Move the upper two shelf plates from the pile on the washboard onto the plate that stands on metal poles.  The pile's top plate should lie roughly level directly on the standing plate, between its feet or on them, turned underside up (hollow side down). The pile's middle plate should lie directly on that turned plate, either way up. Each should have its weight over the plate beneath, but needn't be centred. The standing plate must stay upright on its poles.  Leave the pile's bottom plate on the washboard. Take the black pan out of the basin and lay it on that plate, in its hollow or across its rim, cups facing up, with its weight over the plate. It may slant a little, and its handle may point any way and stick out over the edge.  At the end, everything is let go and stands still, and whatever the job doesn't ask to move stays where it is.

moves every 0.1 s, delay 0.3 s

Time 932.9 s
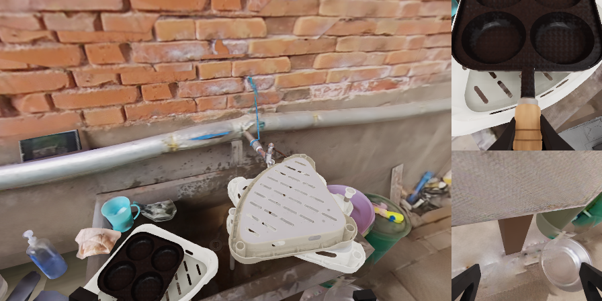C536 R589680313504559581599486506089e584642161 L437647292519573566594504467020e389604154 E500536

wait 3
L501501501
L502504502
L501504502500501500490
L499504504
L499504505e501504504
L501504504500501501490e503505503
L500503504
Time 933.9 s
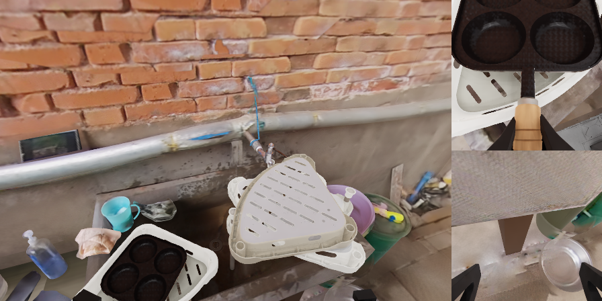C536 R589680313504559581599486506089e584642161 L438649292520573565594504466020e389604155 E500536

L499503504
L500504503
L499504503
L499504503
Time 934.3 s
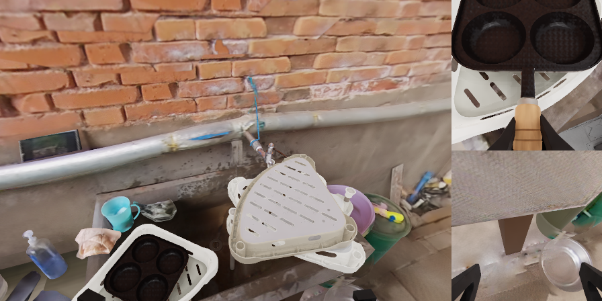C536 R589680313504559581599486506089e584642161 L439651293521573565594505465020e389605156 E500536

L499505502
L499505501
L500506500
L499506501
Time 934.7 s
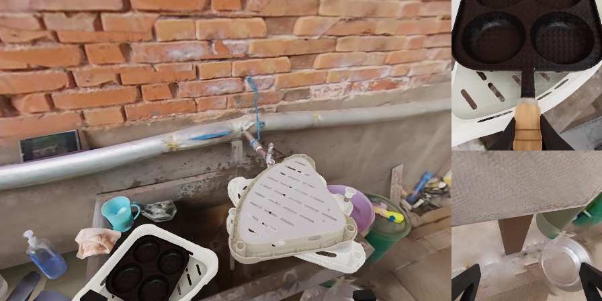C536 R589680313504559581599486506089e584642161 L439653293520573565594505465020e390606156 E500536

L500507500
L499508499
L498509499
L497510499
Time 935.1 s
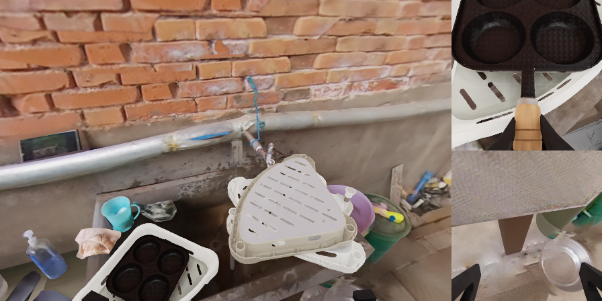C536 R589680313504559581599486506089e584642161 L439654294520572567594505466020e390606156 E500536

L497510498
L497511498
L497510497498500501531
L497509497497500502531
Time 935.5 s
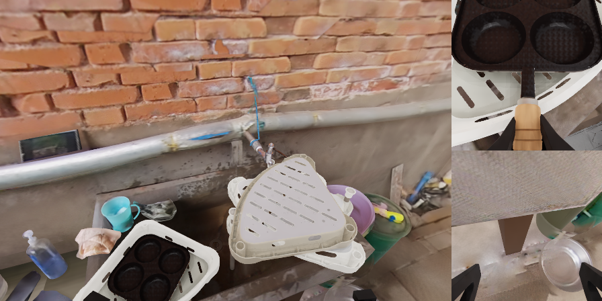C536 R589680313504559581599486506089e584642161 L439655295521571567594506466020e390607157 E500536

L500500500500500500527
L500500500500500500508
L498504498
L496510495496499501500
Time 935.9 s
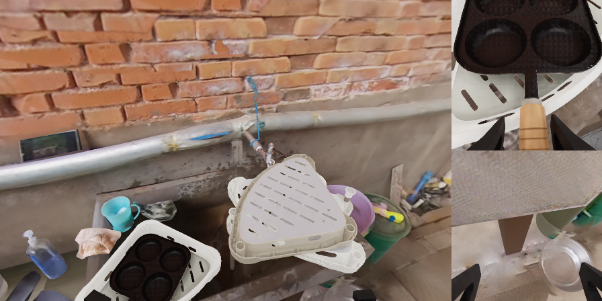C536 R589680313504559581599486506089e584642161 L440653296521568570593507465048e390607157 E500536

L496510495496499501500
L496510495496499501500
L496510495496499501500
L496510495496499501500
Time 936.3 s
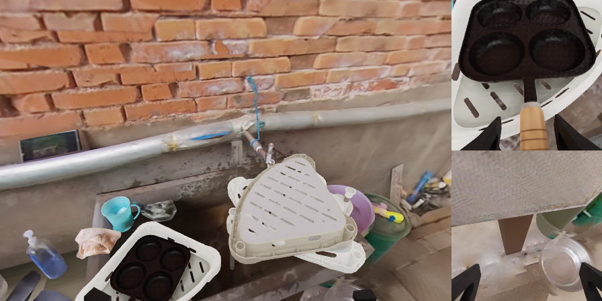C536 R589680313504559581599486506089e584642161 L441652297522567571593507465049e390606156 E500536

L494499488496500501500
L492487483497500501500
L492478480
L498478478e519493471
L498471476e538505463
L493465475
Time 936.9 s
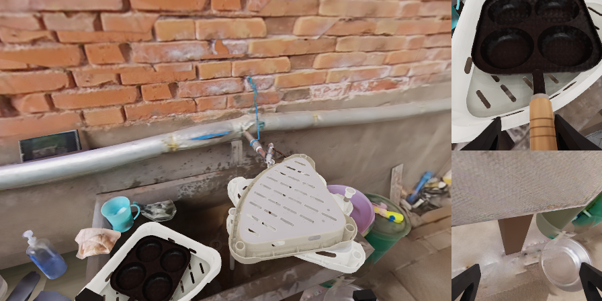C536 R589680313504559581599486506089e584642161 L437647292521569570593508465049e393605151 E500536

L492457473e563518459
L492454470e568519462
L493464477e552514473
L496476484e535508483
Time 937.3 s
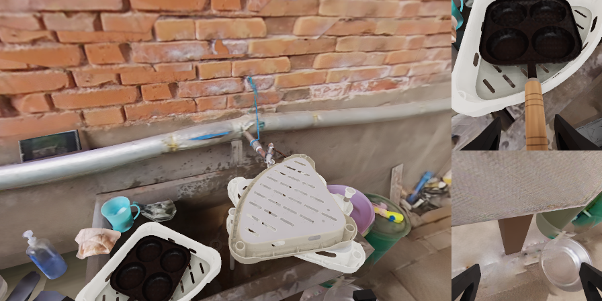C536 R589680313504559581599486506089e584642161 L436638286522569569593507464049e403606142 E500536

L499488493e518503492
L502496498
L500498500
L500498500
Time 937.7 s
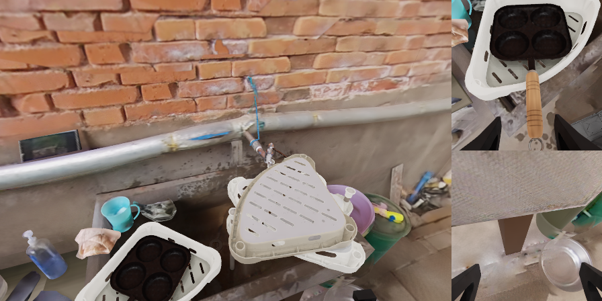C536 R588680313503559581599486506089e584642161 L434629280521569569594507465049e416610136 E500536

L501498500
L501498500
L500497500
L500498500
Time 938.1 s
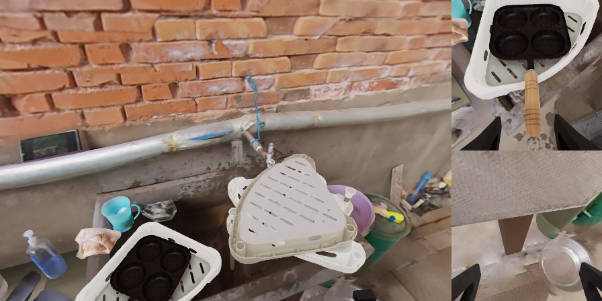C536 R589680313504559581599486506089e584642161 L434630280521569569594507465049e417610135 E500536

hold
hold
hold
hold
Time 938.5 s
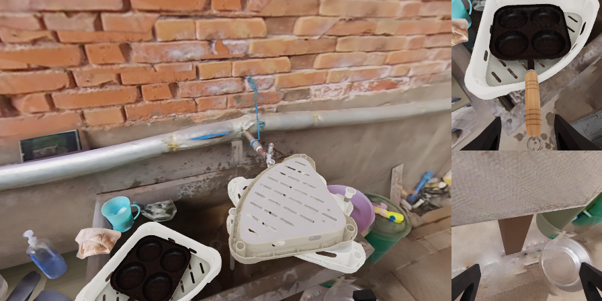C536 R589680313504559581599486506089e584642161 L434629280521569569593507465049e417610135 E500536

hold
hold
hold
hold
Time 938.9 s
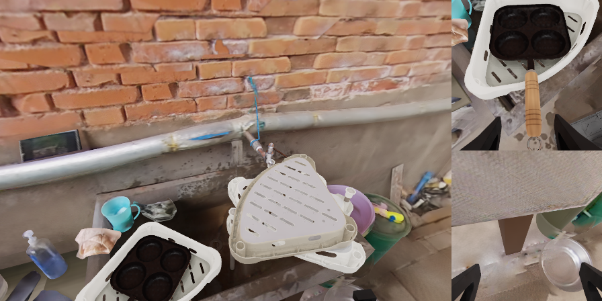C536 R589680313504559581599486506089e584642161 L434629280521569569593507465049e417610135 E500536

done
